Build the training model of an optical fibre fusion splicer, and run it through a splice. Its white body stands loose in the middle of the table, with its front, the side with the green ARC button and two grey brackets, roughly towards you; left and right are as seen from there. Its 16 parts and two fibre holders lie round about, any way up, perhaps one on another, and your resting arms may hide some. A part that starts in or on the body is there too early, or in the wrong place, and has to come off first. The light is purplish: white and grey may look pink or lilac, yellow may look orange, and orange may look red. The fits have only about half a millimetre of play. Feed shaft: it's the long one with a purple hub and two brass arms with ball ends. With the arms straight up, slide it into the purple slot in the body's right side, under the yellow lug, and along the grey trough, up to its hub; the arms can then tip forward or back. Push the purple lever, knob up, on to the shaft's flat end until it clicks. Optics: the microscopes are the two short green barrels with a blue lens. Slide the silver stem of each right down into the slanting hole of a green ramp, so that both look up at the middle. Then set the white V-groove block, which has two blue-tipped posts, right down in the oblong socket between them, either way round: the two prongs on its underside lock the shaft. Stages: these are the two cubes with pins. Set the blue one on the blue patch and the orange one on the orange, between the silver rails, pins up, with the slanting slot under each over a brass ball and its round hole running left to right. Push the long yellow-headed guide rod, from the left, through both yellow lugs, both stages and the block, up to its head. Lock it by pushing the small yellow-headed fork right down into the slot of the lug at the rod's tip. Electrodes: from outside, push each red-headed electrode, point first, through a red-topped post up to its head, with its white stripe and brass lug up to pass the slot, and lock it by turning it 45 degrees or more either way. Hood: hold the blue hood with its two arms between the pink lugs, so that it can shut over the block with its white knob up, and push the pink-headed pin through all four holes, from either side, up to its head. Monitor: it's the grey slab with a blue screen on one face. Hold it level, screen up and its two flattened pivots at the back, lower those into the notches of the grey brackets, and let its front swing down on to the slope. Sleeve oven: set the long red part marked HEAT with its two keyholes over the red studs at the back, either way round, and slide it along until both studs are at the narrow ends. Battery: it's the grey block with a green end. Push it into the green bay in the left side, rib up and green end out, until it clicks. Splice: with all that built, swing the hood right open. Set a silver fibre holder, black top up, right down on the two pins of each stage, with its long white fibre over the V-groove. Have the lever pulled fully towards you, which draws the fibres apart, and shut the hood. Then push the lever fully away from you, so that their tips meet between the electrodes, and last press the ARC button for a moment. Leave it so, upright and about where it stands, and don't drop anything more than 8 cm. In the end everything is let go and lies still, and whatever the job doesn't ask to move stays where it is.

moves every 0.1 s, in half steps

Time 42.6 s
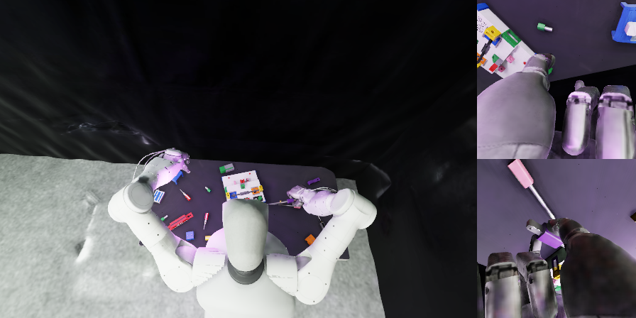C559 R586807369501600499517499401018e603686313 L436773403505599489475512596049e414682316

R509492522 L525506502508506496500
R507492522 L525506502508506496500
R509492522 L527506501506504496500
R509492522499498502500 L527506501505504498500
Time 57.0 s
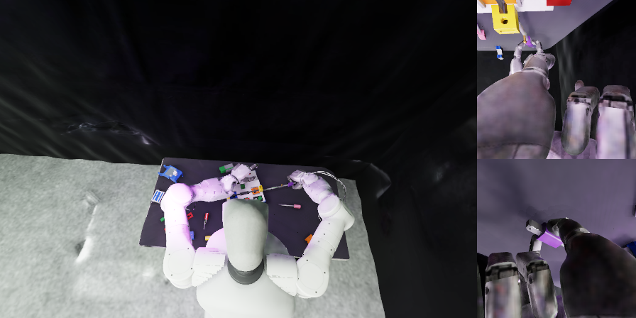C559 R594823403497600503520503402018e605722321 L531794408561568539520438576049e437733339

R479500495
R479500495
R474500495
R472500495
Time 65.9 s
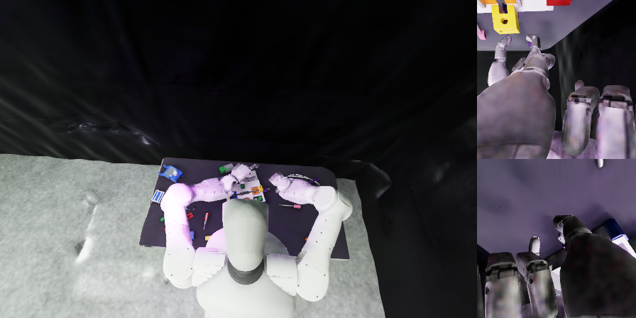C559 R567817395519598509525504403034e597706325 L531794408561568539520438576049e437733339

R525502506502498488500
R523502506501498490500
R523502506503498491500
R525502506503498491500
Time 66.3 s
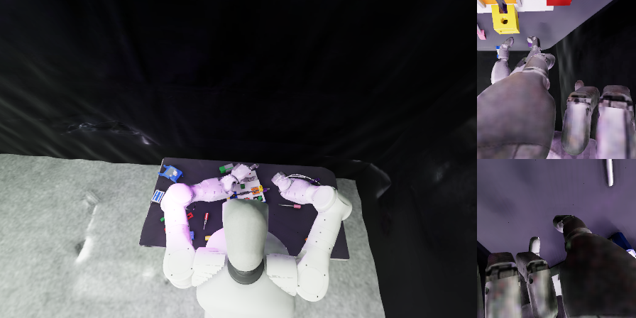C559 R571817396526596511526504404034e596706326 L531794408561568539520438576049e437733339

R525502506503498491500
R525502506504498489500
R525504506504498489500
R525504506503498491500
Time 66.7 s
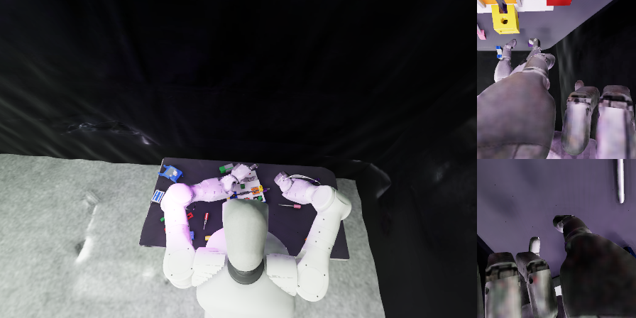C559 R578818398534593514528504404034e595706326 L531794408561568539520438576049e437733339

R524502504503498491500
R524502504503498491500
R525502506501498490500
R525504506502498488500
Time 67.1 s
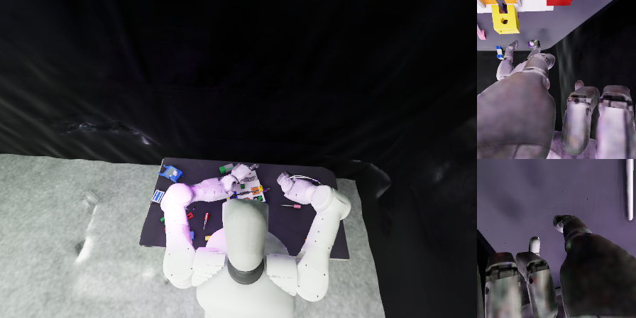C559 R583818399540590516529504405034e595707326 L531794408561568539520438576049e437733339

R526504505504498489500
R526504505503498491500
R525502506503496491500
R521502505503498491500
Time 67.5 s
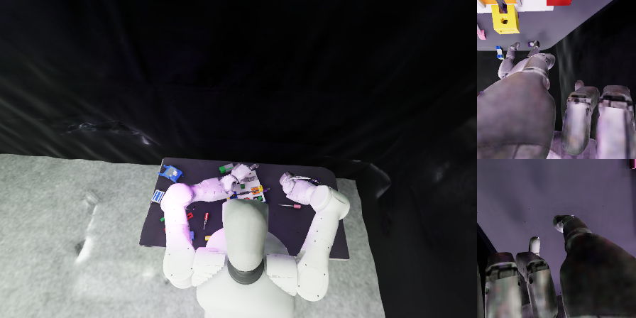C559 R589819400547586519531504405034e594707327 L531794408561568539520438576049e437733339

R521502505503498491500
R525504506504498489500
R525504506504498489500
R526504505501498490500
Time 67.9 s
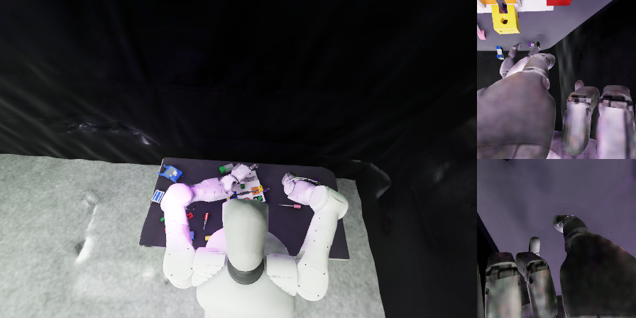C559 R594820401553582521533504406034e594708327 L531794408561568539520438576049e437733339

R528502505501498490500
R525504506504498489500
R521504505503498491500
R522504503501498490500
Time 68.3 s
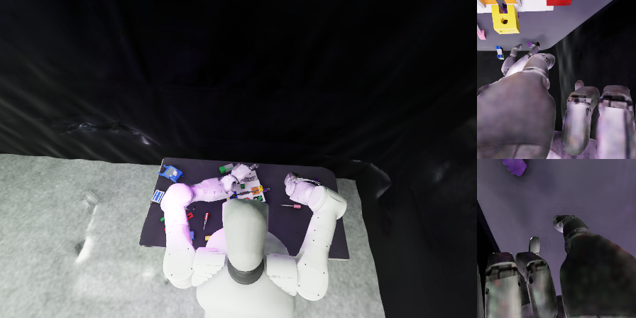C559 R599820402558578524534503406034e593710328 L531794408561568539520438576049e437733339

R525502506503498491500
R525502506503496491500
R526504505504496489500
R523504506504498489500
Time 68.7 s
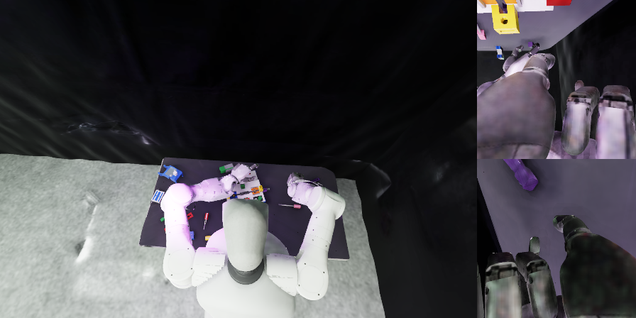C559 R606821403565571527536502407034e592712328 L531794408561568539520438576049e437733339

R521504505501498490500
R521502505503498492500
R514502503
R512502502502500494500
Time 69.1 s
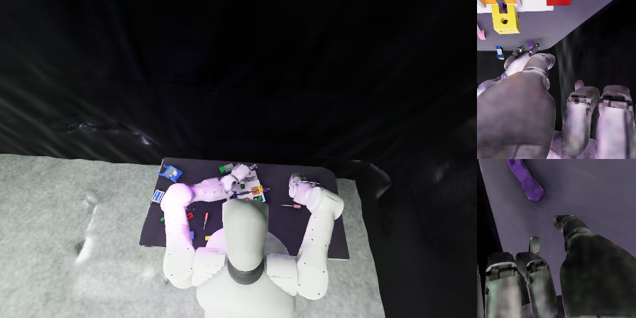C559 R610822404568568528537502407034e592714328 L531794408561568539520438576049e437733339

R514502503503498492500
R513502505500498494500e510510497
R513502505502498494500e512510496
R515502501
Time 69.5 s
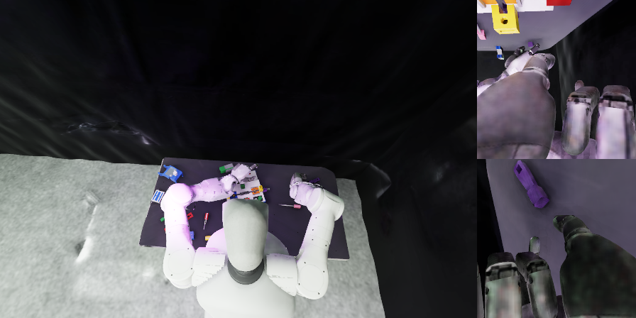C559 R613822405571564530538501408034e593716328 L531794408561568539520438576049e437733339

R512502502501500496500
R509500503501500496500
R508502503499498496500
R508500503499498496500
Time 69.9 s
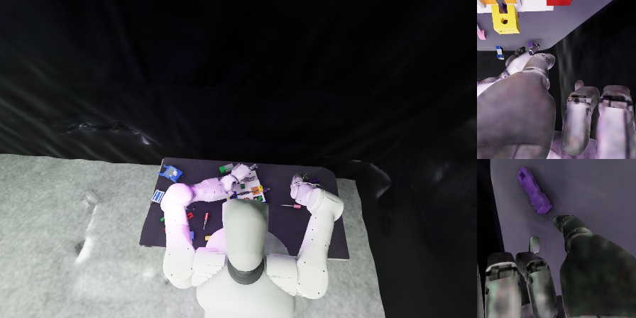C559 R615822405572562530538501408034e593717328 L531794408561568539520438576049e437733339

R508502501501500496500
R508502503
R506500502501498496500e512506496
R506500502e513506494
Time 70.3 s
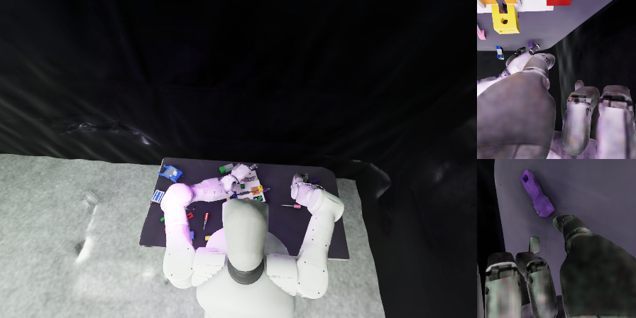C559 R616822406574560532539501408034e594718328 L531794408561568539520438576049e437733339

R509502499
R506502500501500498500
R508502503501500496500
R508500503
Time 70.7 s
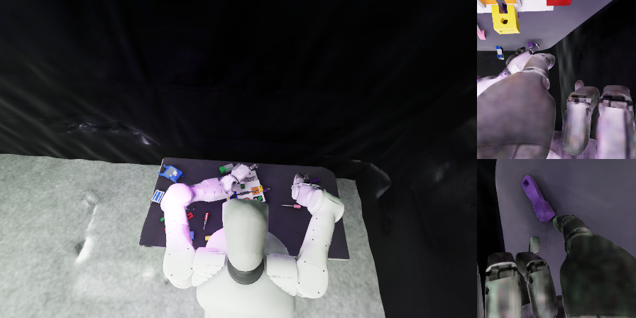C559 R618823406575558532539500408034e595719327 L531794408561568539520438576049e437733339

R506500502501498496500
R506500502
Re510506495
Re510504495
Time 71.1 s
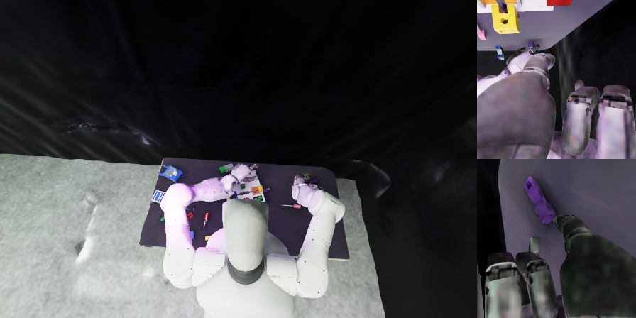C559 R619822406575557533540500408034e596720327 L531794408561568539520438576049e437733339

hold
hold
hold
R509508503
R518514508
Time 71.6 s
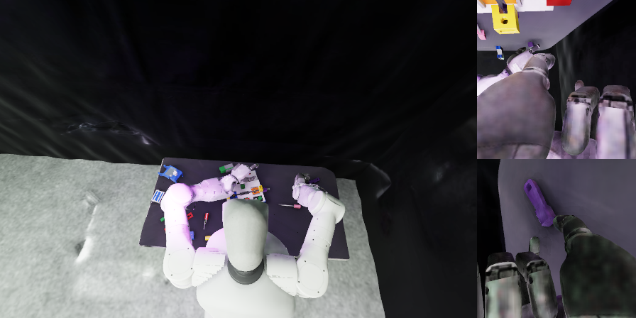C559 R620823406576557533539500408034e596721327 L531794408561568539520438576049e437733339

R521518507
R519518506
R509510503
R509510505
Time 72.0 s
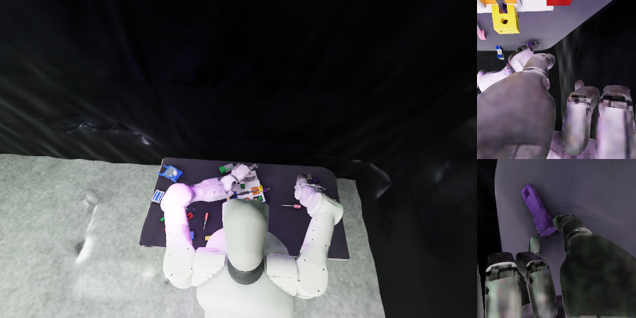C559 R625826408576557532539500408034e596726326 L531794408561568539520438576049e437733339

R514512509
R515514507
R508508503
R506506502
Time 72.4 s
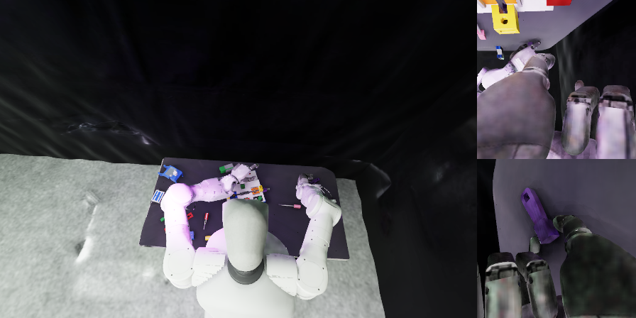C559 R627828409576557533539500408034e596729326 L531794408561568539520438576049e437733339

R507508504
R504506501500500500476e508512494
R500502500500500500476e508506494
R503500499500500500492
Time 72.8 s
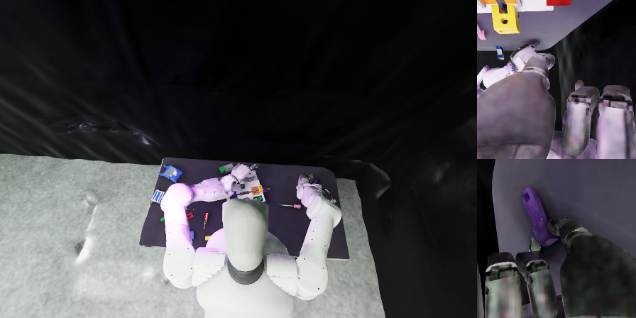C559 R628829409576557533539500408019e597731325 L531794408561568539520438576049e437733339

hold
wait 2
R500488500500500500506
R500476500
R501472503
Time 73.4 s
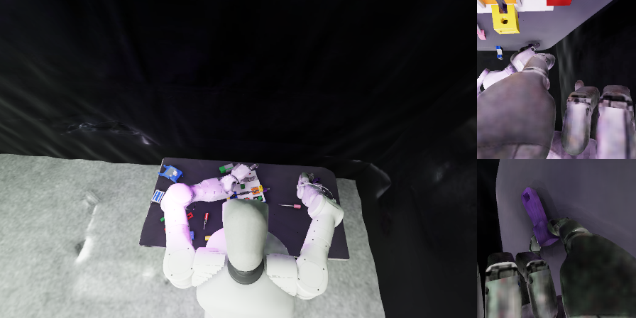C559 R628826409575557533540500408019e598728325 L531794408561568539520438576049e437733339

R501472503
R502472501
R502472501
R502484501
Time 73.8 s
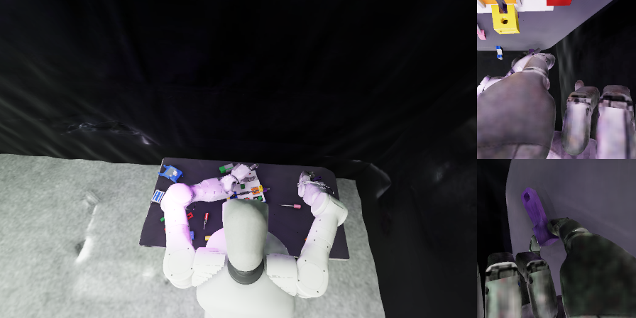C559 R628821409575557533540500408019e599723325 L531794408561568539520438576049e437733339

R502494501
hold
hold
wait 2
R488498498497500508500
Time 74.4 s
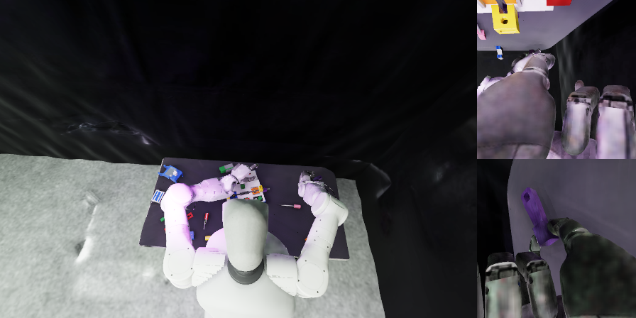C559 R628820409575558532540500408019e599722325 L531794408561568539520438576049e437733339

R476494496495502515500
R474492495494502517500
R474494495494502517500
R484496497499502510500
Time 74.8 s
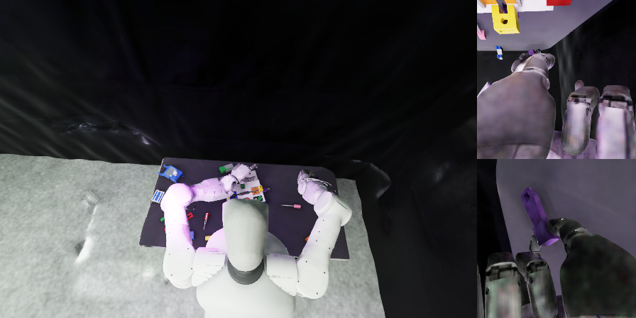C559 R622819408569567529538501408019e601718324 L531794408561568539520438576049e437733339

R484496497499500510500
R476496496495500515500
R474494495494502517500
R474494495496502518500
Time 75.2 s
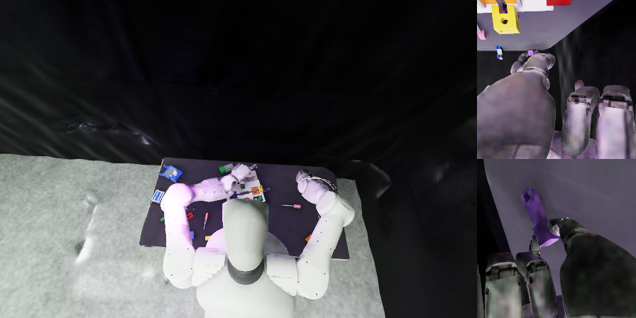C559 R618818407561575526537502407019e603715323 L531794408561568539520438576049e437733339

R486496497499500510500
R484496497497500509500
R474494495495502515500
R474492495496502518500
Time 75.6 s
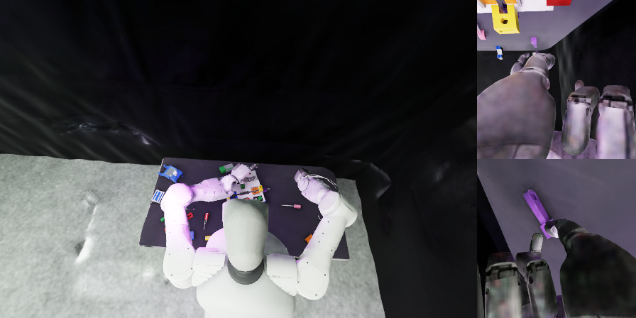C559 R614817406555580524536503407012e604714322 L531794408561568539520438576049e437733339

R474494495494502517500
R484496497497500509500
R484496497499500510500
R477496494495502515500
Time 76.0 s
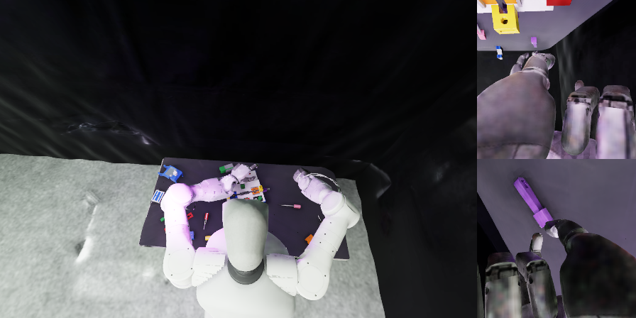C559 R609816405546586521535504406012e606712321 L531794408561568539520438576049e437733339

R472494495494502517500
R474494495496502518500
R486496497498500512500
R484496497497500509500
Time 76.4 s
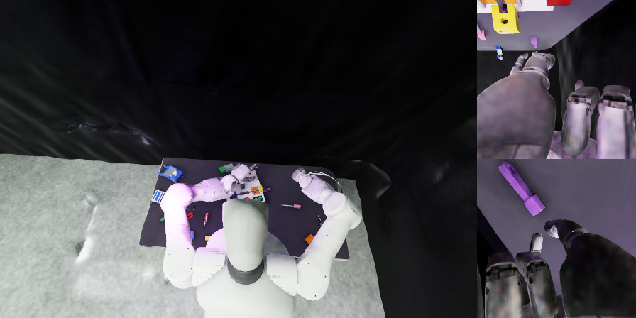C559 R604815404537591518534505406012e607712320 L531794408561568539520438576049e437733339

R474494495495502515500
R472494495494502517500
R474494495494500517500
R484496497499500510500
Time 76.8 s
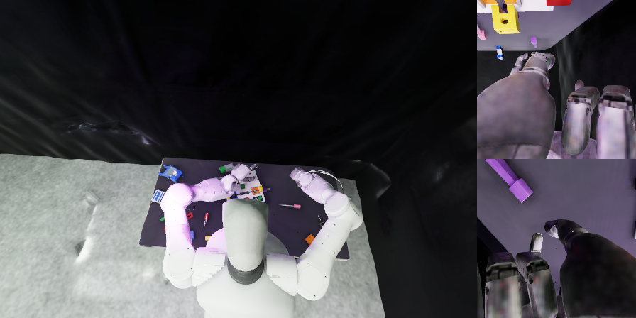C559 R599814403526595514532505405012e608711319 L531794408561568539520438576049e437733339

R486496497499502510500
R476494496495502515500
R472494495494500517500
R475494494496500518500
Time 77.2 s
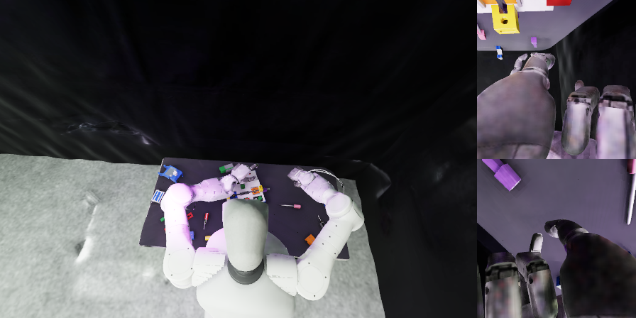C559 R595813402517598511531505405012e609711318 L531794408561568539520438576049e437733339

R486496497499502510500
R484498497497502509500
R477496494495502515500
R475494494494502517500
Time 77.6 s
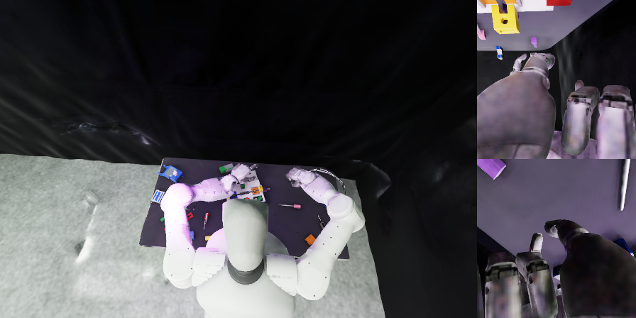C559 R590812401506599508529506404012e610712317 L531794408561568539520438576049e437733339

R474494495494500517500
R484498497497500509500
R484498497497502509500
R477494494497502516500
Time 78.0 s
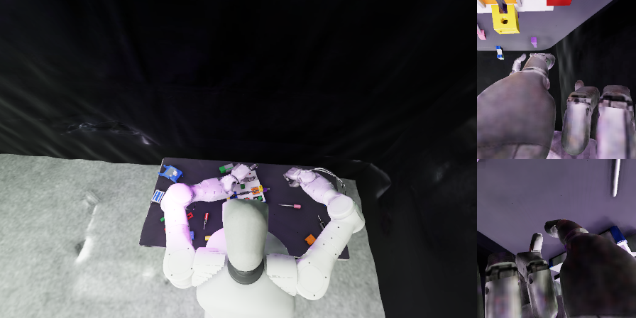C559 R585811400497600505528506404012e611713317 L531794408561568539520438576049e437733339

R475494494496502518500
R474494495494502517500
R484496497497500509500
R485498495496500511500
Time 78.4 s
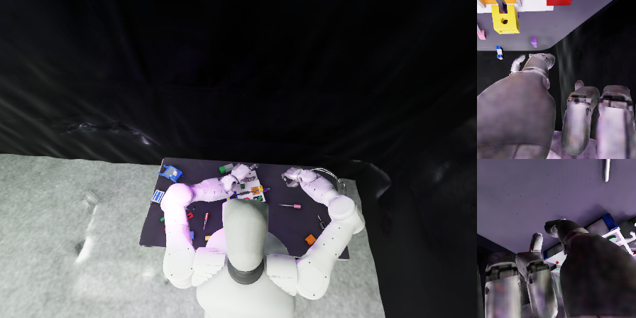C559 R581810400488599502526506404012e612714316 L531794408561568539520438576049e437733339

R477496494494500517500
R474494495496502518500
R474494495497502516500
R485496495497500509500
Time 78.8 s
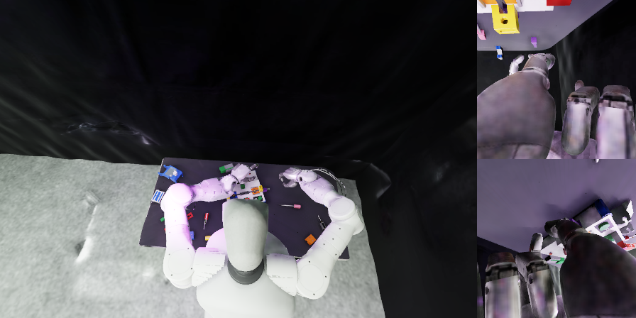C559 R576808398475597499525506403012e612716316 L531794408561568539520438576049e437733339

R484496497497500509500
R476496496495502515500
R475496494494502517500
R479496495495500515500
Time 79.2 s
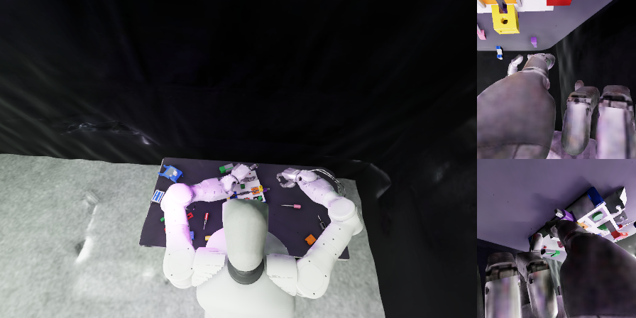C559 R571807397465594496523505403012e612718316 L531794408561568539520438576049e437733339

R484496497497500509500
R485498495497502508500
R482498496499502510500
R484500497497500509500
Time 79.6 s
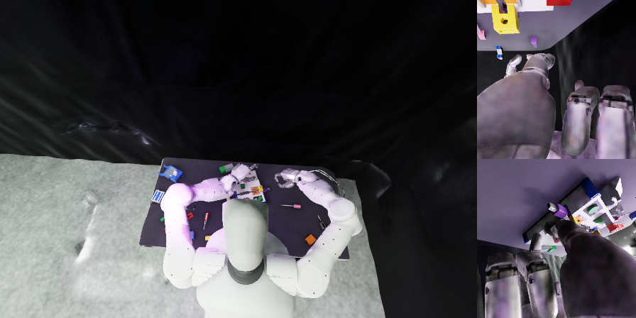C559 R568807397459591495522504403012e612719316 L531794408561568539520438576049e437733339

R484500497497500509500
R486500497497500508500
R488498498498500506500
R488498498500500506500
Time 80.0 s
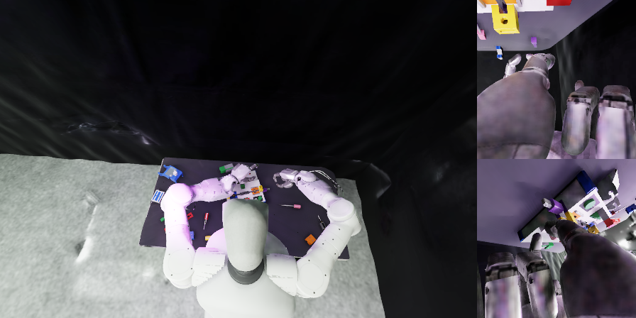C559 R565806396454589493522504402012e612720316 L531794408561568539520438576049e437733339

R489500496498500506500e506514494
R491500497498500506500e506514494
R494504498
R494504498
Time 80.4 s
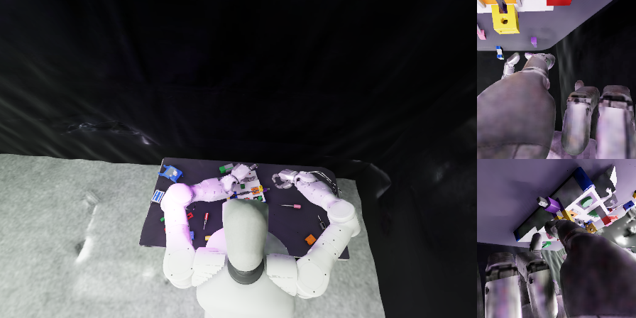C559 R563807395451587492522504402012e613722315 L531794408561568539520438576049e437733339

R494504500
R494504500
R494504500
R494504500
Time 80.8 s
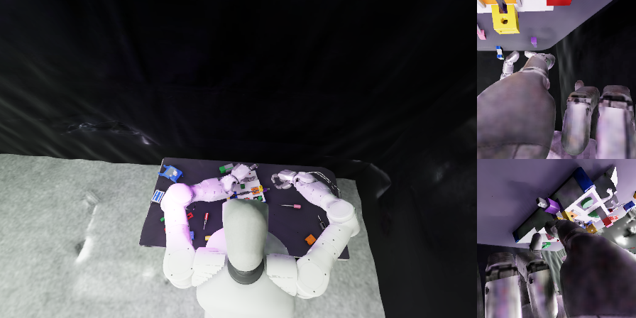C559 R562808395451587492522504402012e612723316 L531794408561568539520438576049e437733339

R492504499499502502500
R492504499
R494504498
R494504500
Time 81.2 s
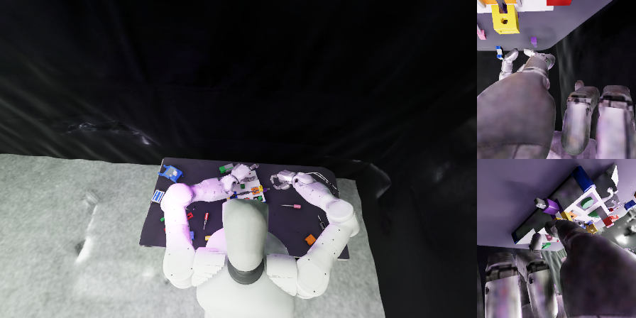C559 R561809395451587492521503402012e612723316 L531794408561568539520438576049e437733339

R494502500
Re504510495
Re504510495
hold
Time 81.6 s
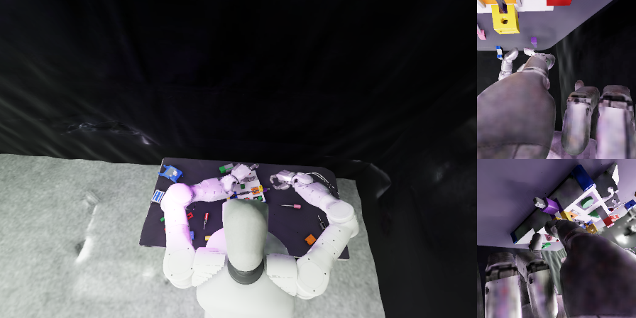C559 R560809395451587493521504402012e613724315 L531794408561568539520438576049e437733339

hold
hold
R511504504501500490525
R521508507503500478525
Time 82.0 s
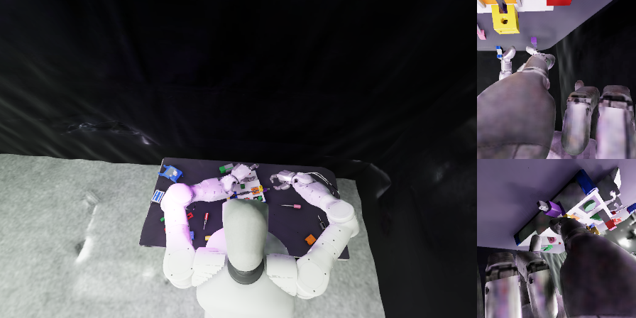C559 R562810395456589493521503402028e612723315 L531794408561568539520438576049e437733339

R518506508505500479511
R518506508505502479500
R522506510504502476500
R520504509503500478500
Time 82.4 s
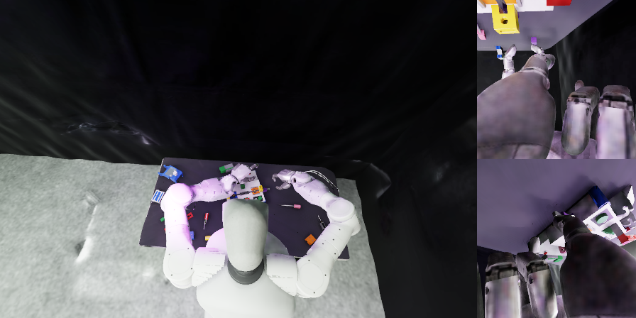C559 R567811397472596497520503402034e612720316 L531794408561568539520438576049e437733339

R519506506503500478500
R523508508504502476500
R520506509503502478500
R518506508503500478500
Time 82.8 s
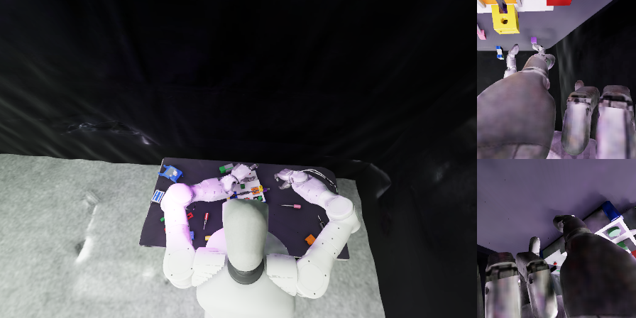C559 R571813399487599499520502402034e610717317 L531794408561568539520438576049e437733339

R520506509505500474500
R518506508503500478500
R518506508503500478500
R523508508504502476500
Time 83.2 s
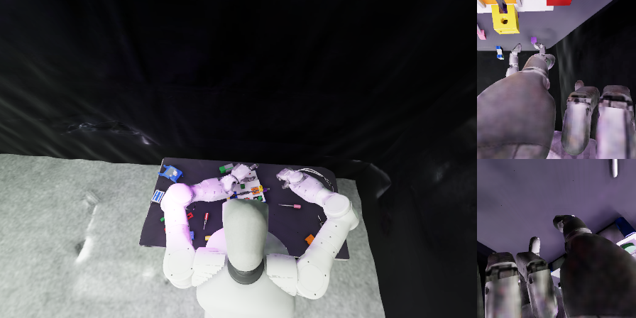C559 R577815401508600502519501402034e607715320 L531794408561568539520438576049e437733339

R519506506503502478500
R519506506503500478500
R520506509504500476500
R520506509503502478500
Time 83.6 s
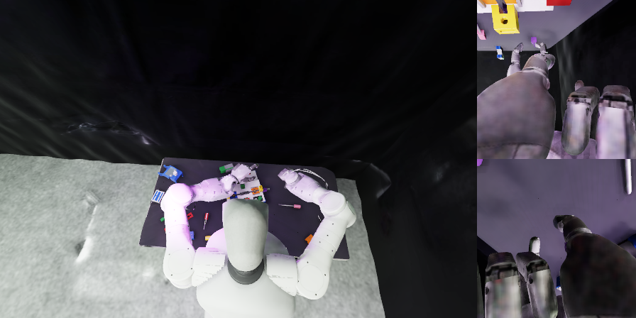C559 R582816402525597505518500402034e604714322 L531794408561568539520438576049e437733339

R520506509503502478500
R522508510505500474500
R518508508503500478500
R519508506503500478500
